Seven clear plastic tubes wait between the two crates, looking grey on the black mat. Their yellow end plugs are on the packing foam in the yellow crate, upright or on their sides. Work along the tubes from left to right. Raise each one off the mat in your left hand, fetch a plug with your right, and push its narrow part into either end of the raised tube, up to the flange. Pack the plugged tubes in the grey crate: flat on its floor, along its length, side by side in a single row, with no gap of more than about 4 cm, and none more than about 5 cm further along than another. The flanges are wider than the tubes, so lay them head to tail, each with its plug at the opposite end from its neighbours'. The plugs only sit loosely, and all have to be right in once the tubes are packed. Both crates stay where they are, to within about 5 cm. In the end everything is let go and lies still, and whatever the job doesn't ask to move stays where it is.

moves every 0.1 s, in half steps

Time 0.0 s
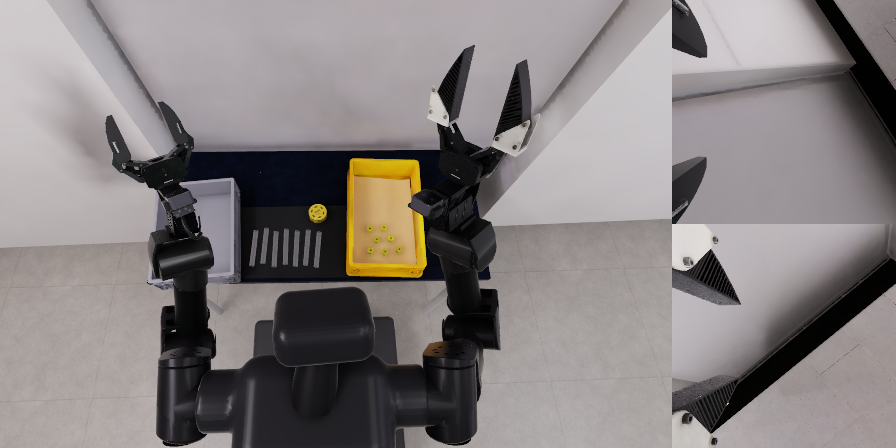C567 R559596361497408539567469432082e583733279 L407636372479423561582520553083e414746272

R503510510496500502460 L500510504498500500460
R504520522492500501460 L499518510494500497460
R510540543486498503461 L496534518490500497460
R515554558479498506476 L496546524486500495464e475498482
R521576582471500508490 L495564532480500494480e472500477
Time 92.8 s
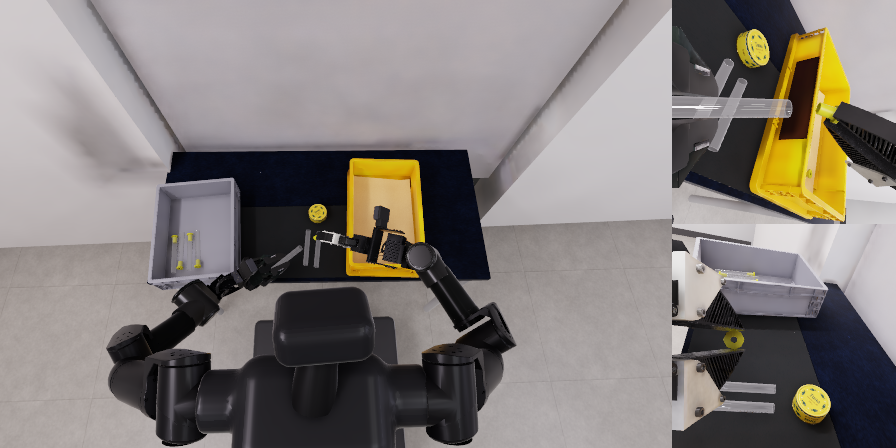C567 R489797366430561538568573508023e590733271 L461816351574540554554513417019e387735260

R437498491500500518490 L490500497508510499490
R451508488499500510490
R463514485497500506490
R479512492 L504498502
R484510495 L504496502
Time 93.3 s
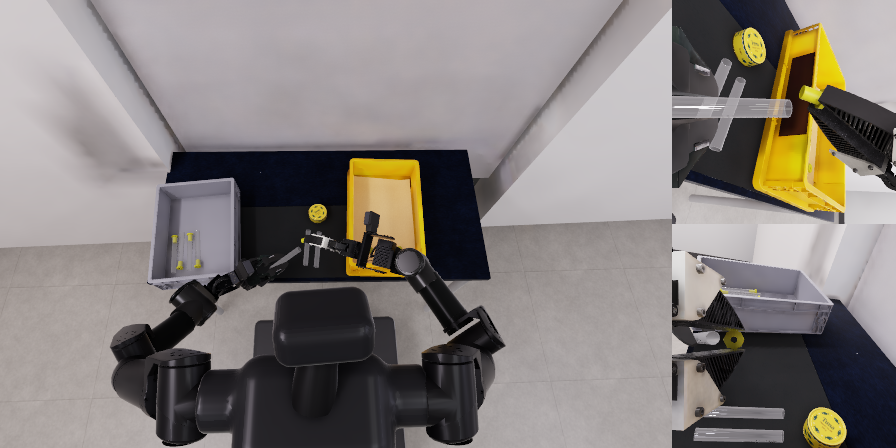C567 R478799363425554538561579508023e585737270 L460816351576538552550516415019e388736261

R492506497
R496502498
hold
hold
R497502490
R496502480502502498490
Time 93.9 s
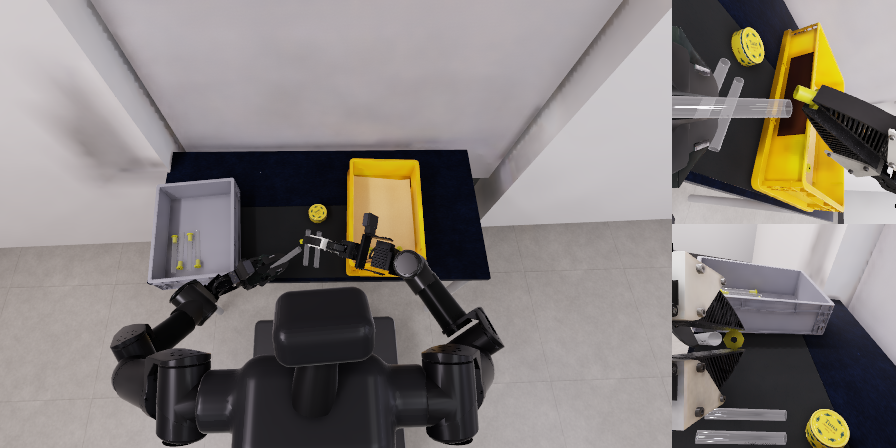C567 R477799362425554538561579508023e584737269 L460816351577538552550516415019e388736261

R494504475
R494506475
R495508484
R495508490
R495508492
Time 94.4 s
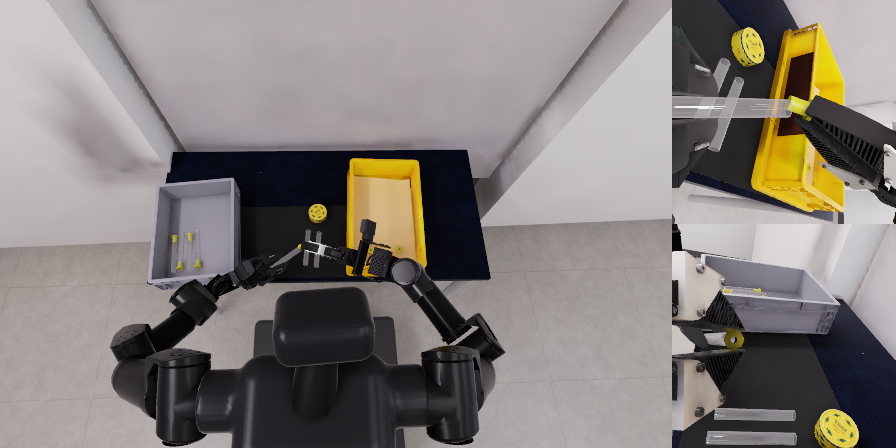C567 R476800358426555539562578509023e585739265 L460816351577538552550516415019e388736261

R493506493
R495504490
R497504486
R497504484
R496504482
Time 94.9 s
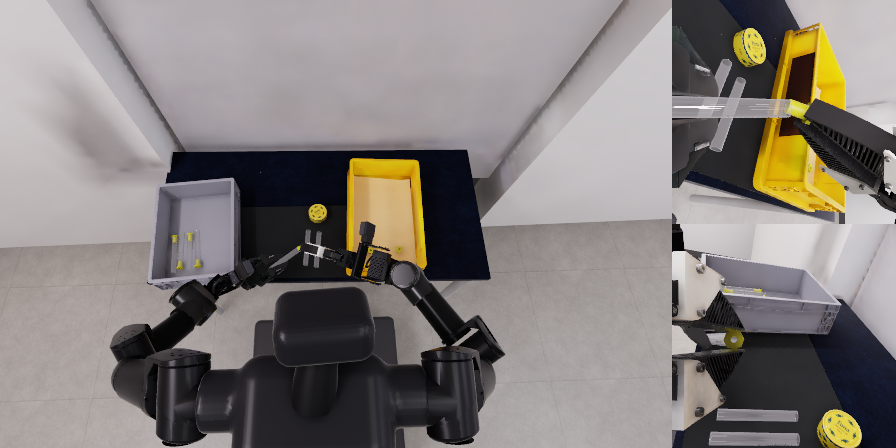C567 R475801357426554539562578509023e584739265 L460816351576538552550516415019e388735261

R495506486496496500490
R497508494494494499490
R494506497492488499490
R494504497488484497490
R492504499486480497490
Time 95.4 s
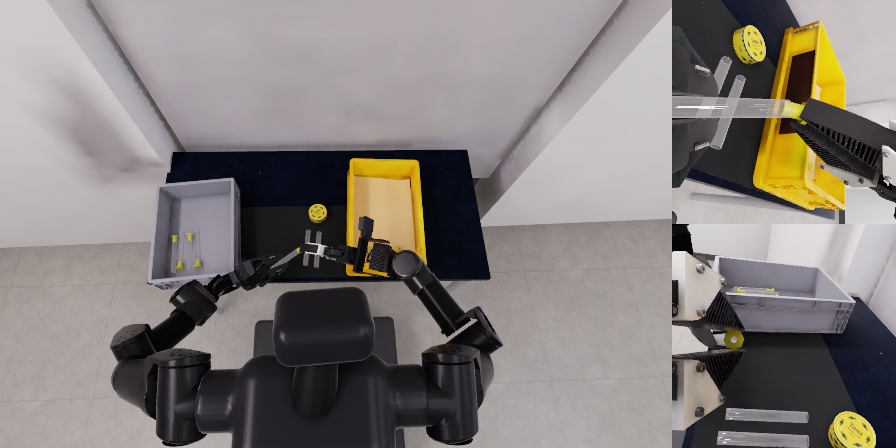C567 R475802356423557529561578508023e583737272 L460816351577538552550516415018e388736261

R492502503486478497490
R492502505486478497490
R489502509486480497490
R489504507488484497490
R490502505492486497490
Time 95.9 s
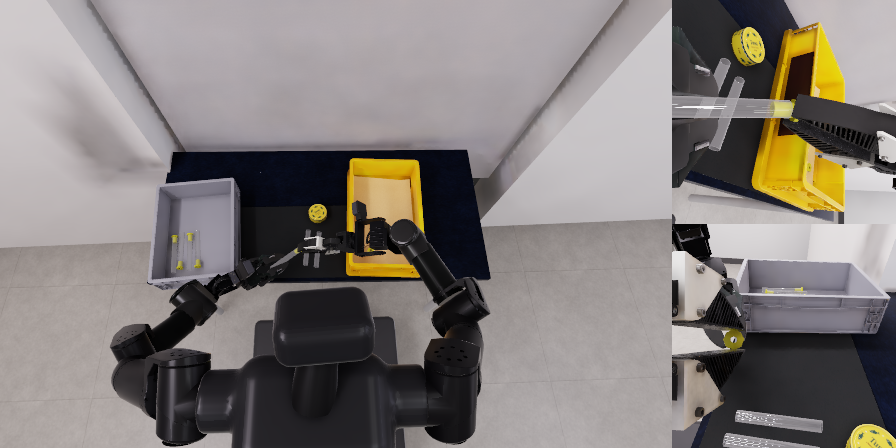C567 R473803356421560509561579508023e576730288 L460816351577538552550516415018e388736261

R490506501496492498490
R488508499
R492508495 L500504496
R496506496 L502502496
R498504496 L504500496
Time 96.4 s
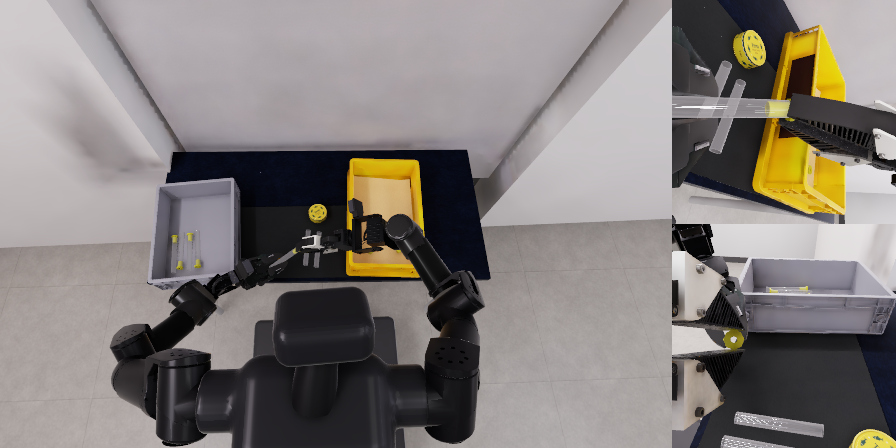C567 R471804357421561507561578509023e573729292 L460816351576538553551516415018e388735261

R498504496 L504500496
R498504496 L504500496
R498504496 L504500496
R498502496 L504500498
L504498498
L504498498
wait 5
R498500498500500500514
R498500498500500500514
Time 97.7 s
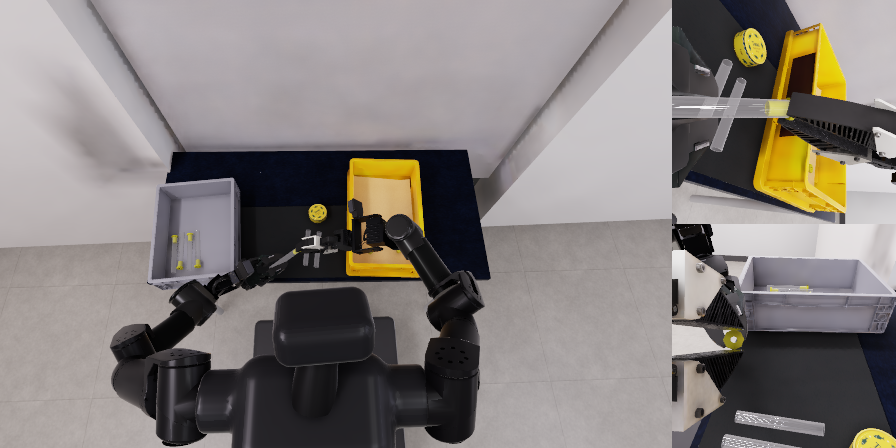C567 R471804356421561507562578509024e573729292 L460816351576538552550516415018e388735261

R498500498500500500511
R502498502500500500506 L484514501
R502498504 L484514501
R502498504 L490508501
R500498504 L494504499
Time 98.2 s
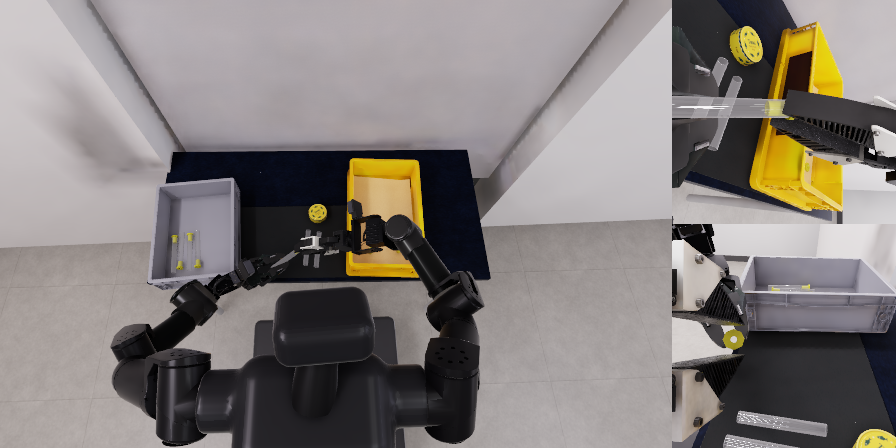C567 R471805356421562506562578509035e573729292 L461816351577537552550516415018e388736261

L496502500
R502498502
hold
R510492501 L498500500
R518486502 L498500502498498500490
R536482505502502498500 L488498505496490504490
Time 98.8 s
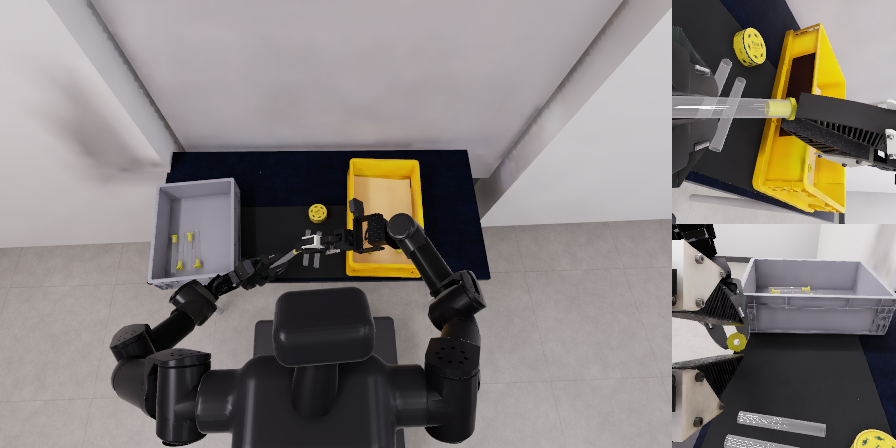C567 R473802356421561507562578509035e575728291 L459816352575539553552515416018e387735261

R550482504503502494500 L481492508495484506490
R572494502503504486500 L471488510491478509490
R586504503506506480500 L465486513487470511490
R596520502509506471500 L461480515485466513490
R602534503509508465500 L461480513485464513490
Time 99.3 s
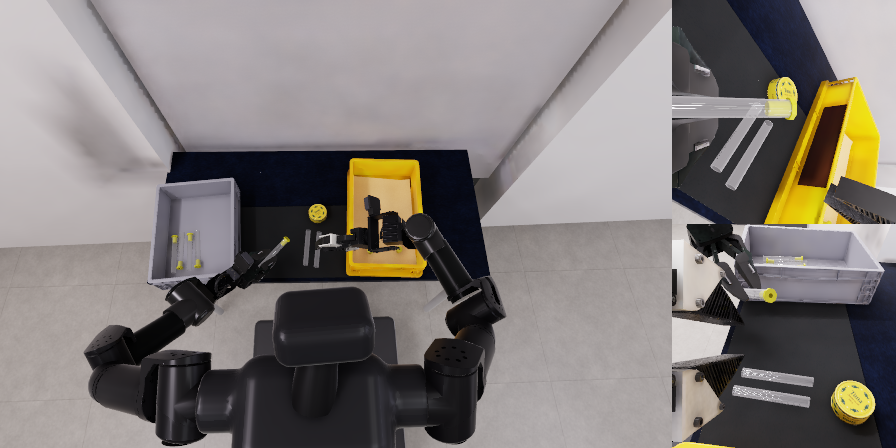C567 R492803358434574513575565510035e585727286 L448814356553552566571514431018e378727257

R598532502511508463500 L459478514485462515490
R596532500511508463500 L457480514485462515490
R591524498511508463500 L456476516485464515490
R589522498511508461500 L454476520487464515490
R583520497511508463500 L446478523487464515490
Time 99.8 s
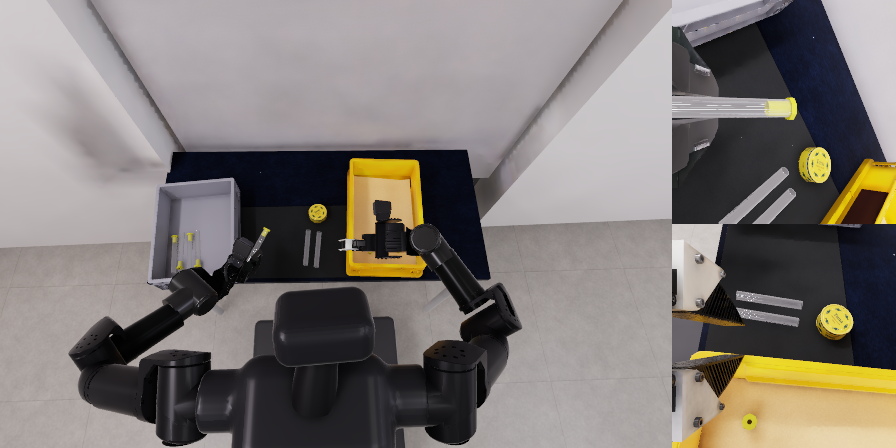C567 R516809360465590527594534509035e592727280 L433811360518569570589518459019e375722258

R581522497511508463500e506512472 L438484523485462515490
R577532495509508467500e500516474 L424486526487462515490
R565538496509508471500 L416490523487462515490
R551542492506506474500 L400498521486460517490e520520520
R539542491504504480500 L398498523486460517490e526522524
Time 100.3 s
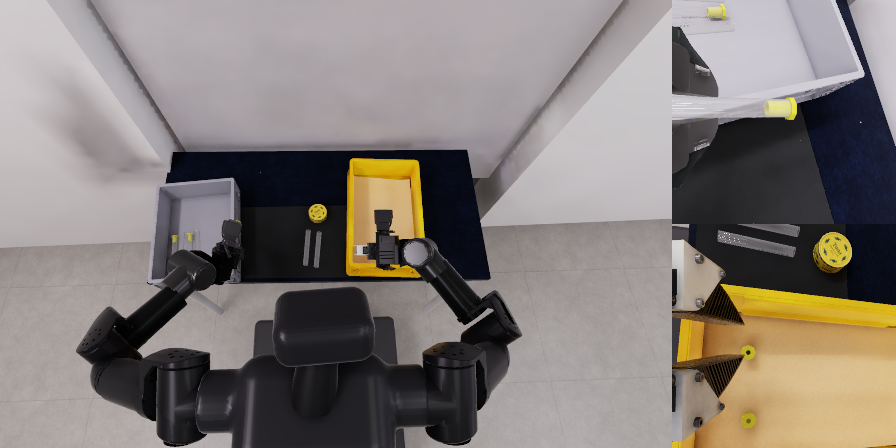C567 R534817361494593537600505505035e592730275 L410810364483578560595529490019e379725264

R525532494503502488500 L398510519487464513490
R516524495501502492500 L398518517487468513490
R506514495 L403538512489474511490
R500506496 L413554509493482507490
L428576500496490504490
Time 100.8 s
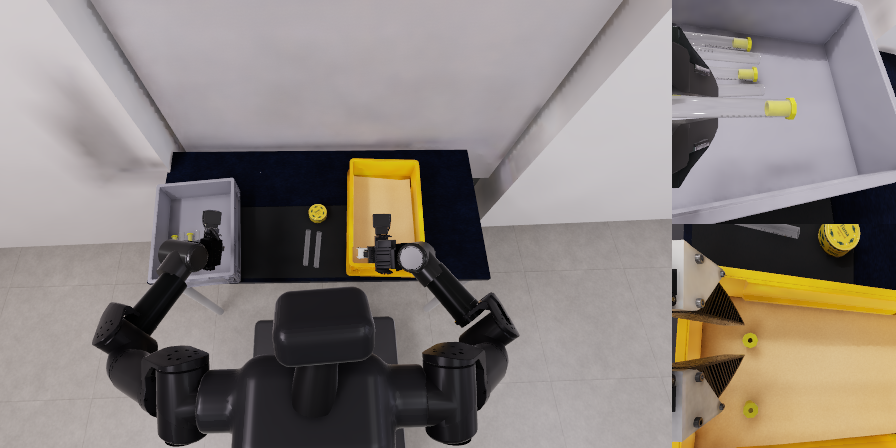C567 R537821361498593537600500504035e591731274 L386819368463580547592537508019e385728270

L446588497
L464588493
L476580494
L490562497
L496548498
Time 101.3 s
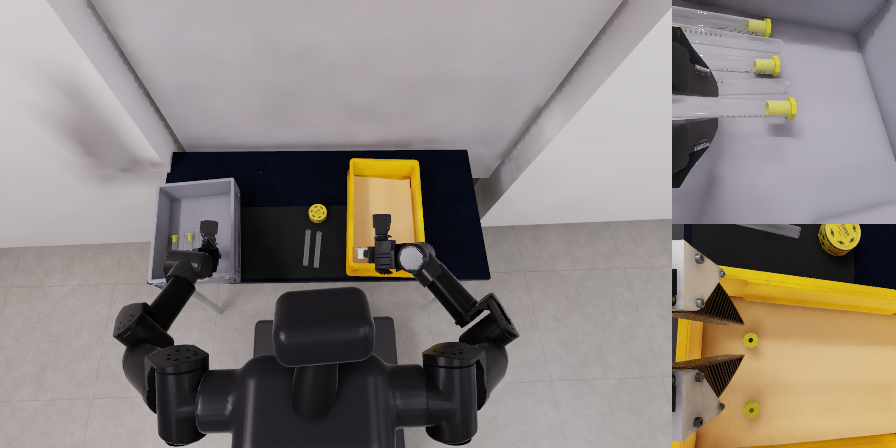C567 R537821360499593537600500503035e591731274 L379839367463580546592538509019e392733273

L500528500
L500518500
L502506502500498500514
L504502502500498500507
L504500502
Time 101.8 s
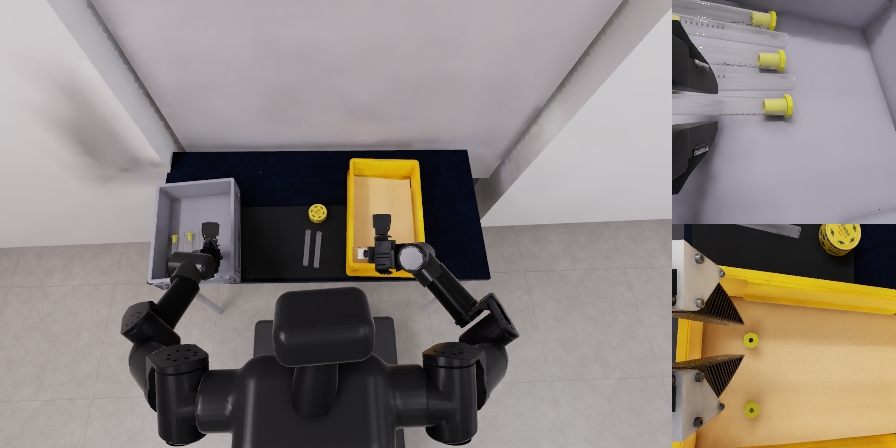C567 R537821360499593537600500503035e591731274 L379842367462580546592538510025e395735275

L504502500
L504502500
L504502500
L504502500
L504502498
hold
L502496498
L504490498
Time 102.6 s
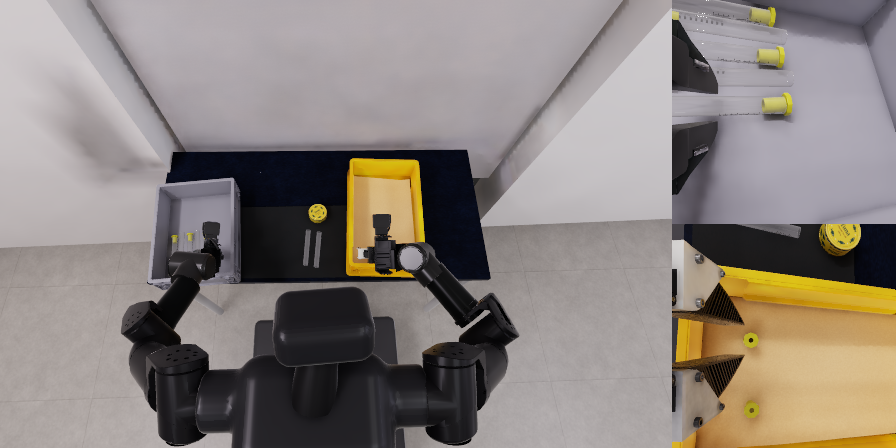C567 R537821360499593537600500503035e591731274 L380842368463580546592537510025e395735275

L500472498
L500456496
L512432497
L527414494
L542398498
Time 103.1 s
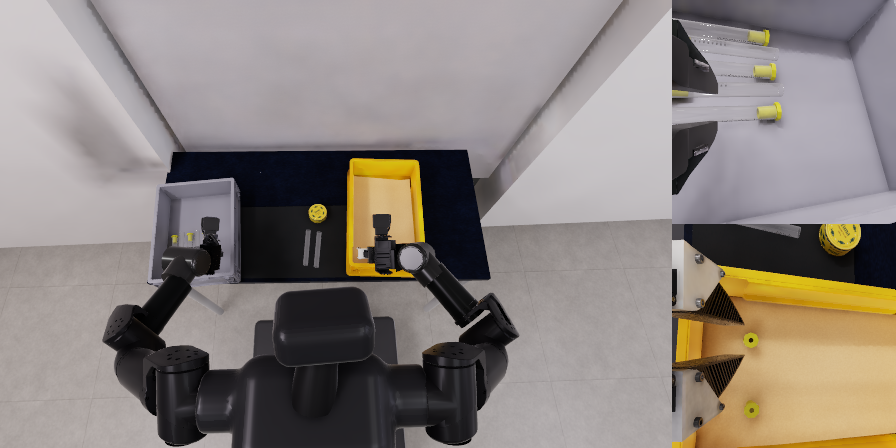C567 R537821360499593537600500503035e591731274 L384826365462581545592538510025e387731271

L552394497502504498500
L573410492503506492500
L581426489503506488500
L602458483502508482500e504514480
L608476481504510478500e512522481
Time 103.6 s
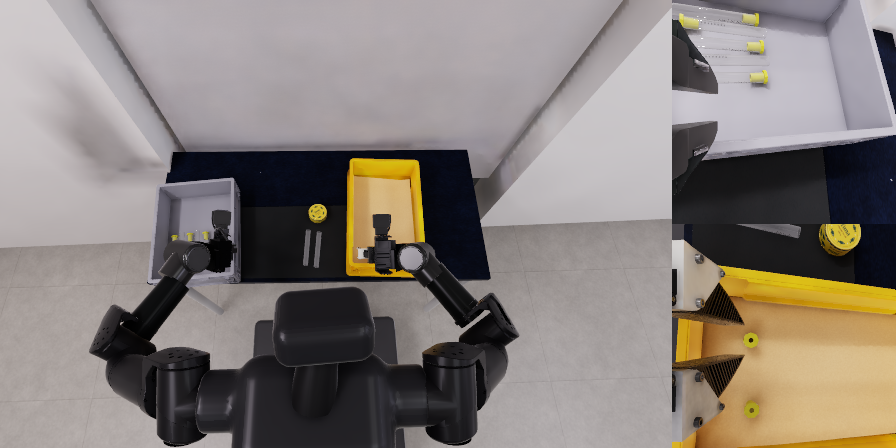C567 R537821360499593537600500503035e591731274 L406809362474584548596527506025e384730267

L622500478502510478500
L622510480502508480500
L626524485502508482500
L620534484499506486500
L620540486499504490500
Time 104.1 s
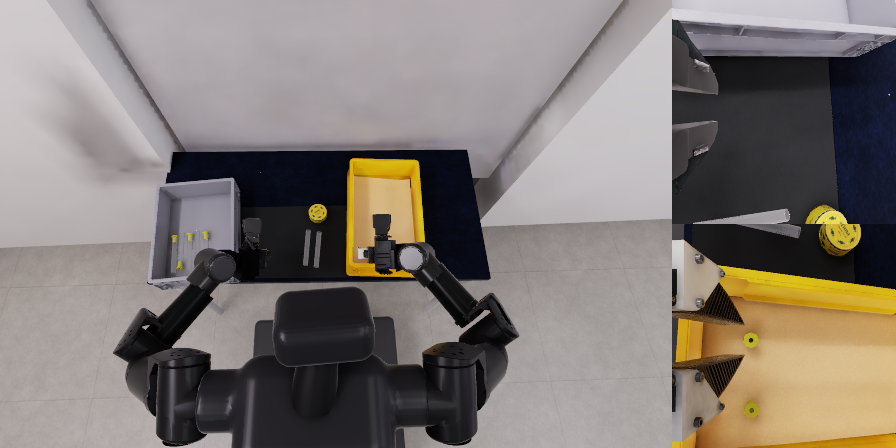C567 R537821360499593537600500503035e591731274 L436813359491586550599511499025e392737266

L615542488501504492500
L617544488501504492500
L617546488499504492500e578538503
L603540489499502492500
L585536489499502494500
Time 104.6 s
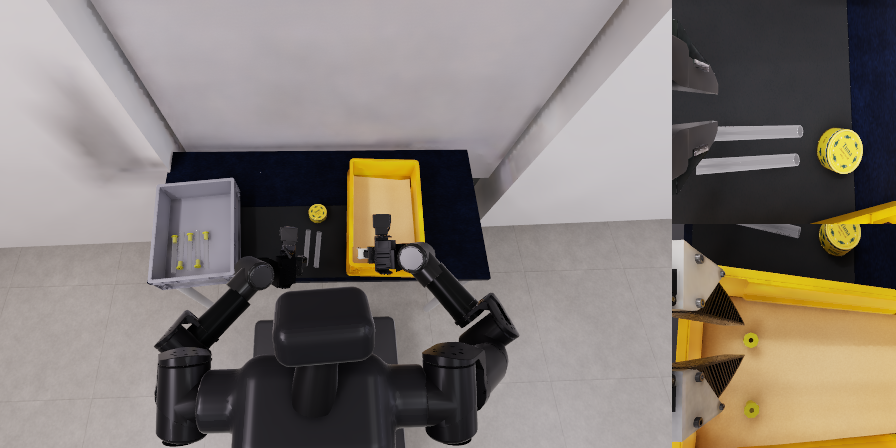C567 R537821360499593537600500503035e591731274 L469824356501587550600502496025e412747267

L555526495500502496500
L538516497
L510506503
hold
L492500505
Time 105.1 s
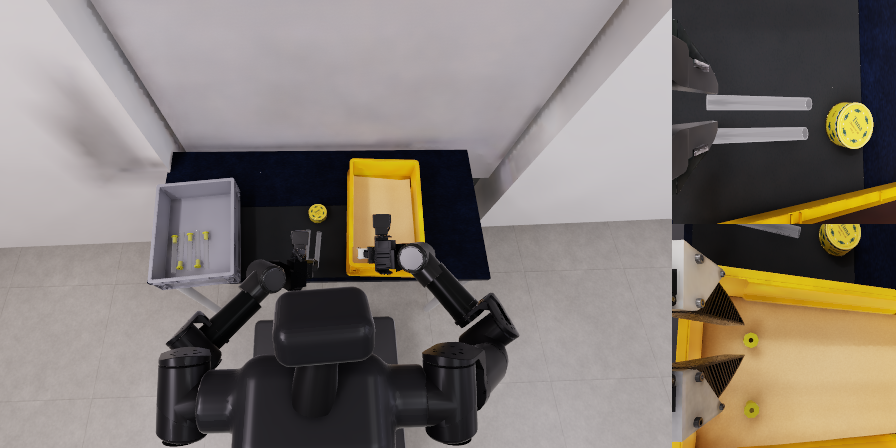C567 R537821360499593537600500503035e591731274 L477827355503587550600500495025e417749268

L492500505
L492498505
L494498503
L496500502
hold
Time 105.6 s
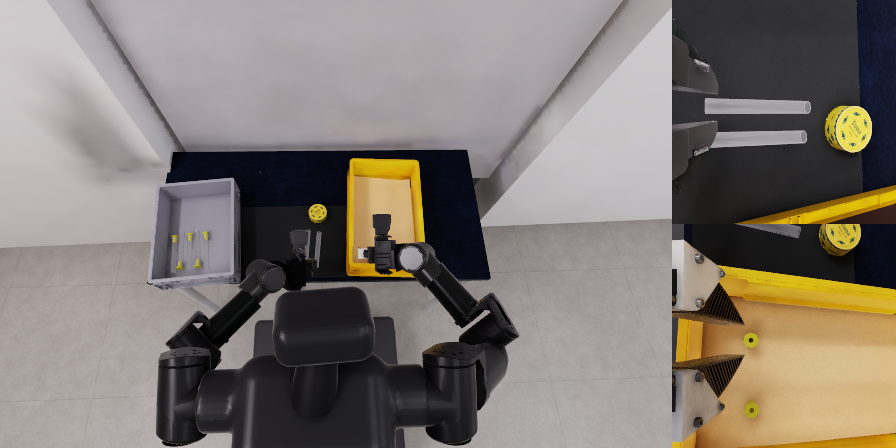C567 R537821360499593537600500503035e591731274 L476827355502586550600500495025e417749268

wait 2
R499510506 L499508508
R501520512 L499518516
R498534520 L502536526
R497542530 L501548532
R496544528 L499552530
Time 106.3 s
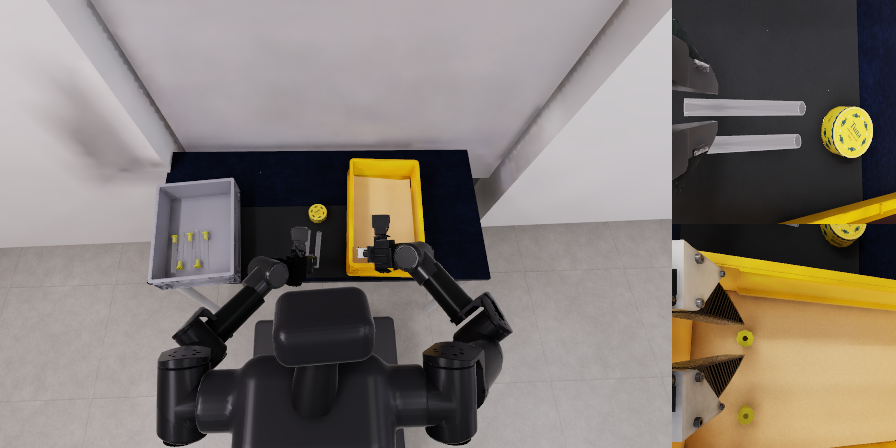C567 R537830364499593537600500504035e588732276 L476834362503586551600500495025e421748272

R496540526 L498550526
R496532520 L500542518
R496526518 L501534514
R497518514 L501524510
R497510512 L501516506
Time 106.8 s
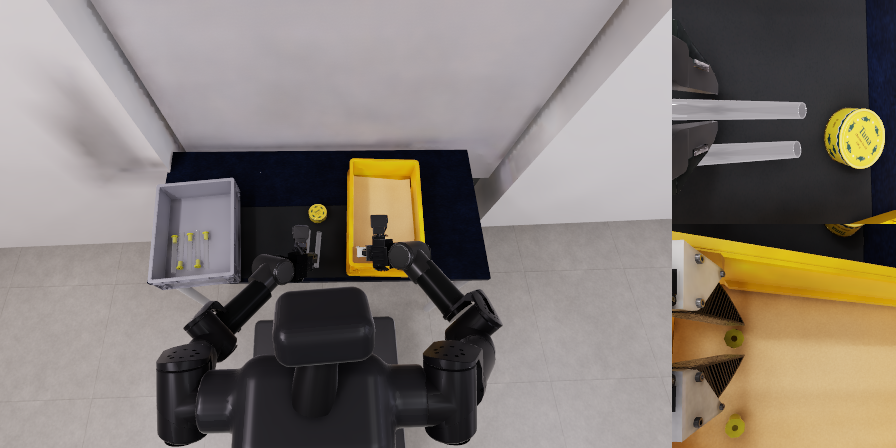C567 R537837367499593537600500503035e584733279 L476843366502586550600500495025e426747277

R498506504 L500510500e497494512
R498504498 L503506494e493494509
R498502498 L498504496
R498502498 L500504496
hold
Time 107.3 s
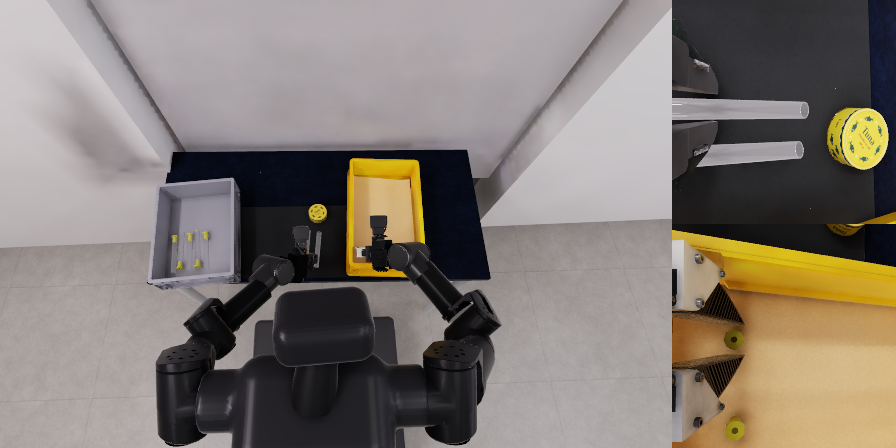C567 R537838367499593537600500503035e583733279 L476844366502586551600501495025e426746278

hold
R500500500502498500492
R500500500502498500492
R500500498500500500493
hold
hold
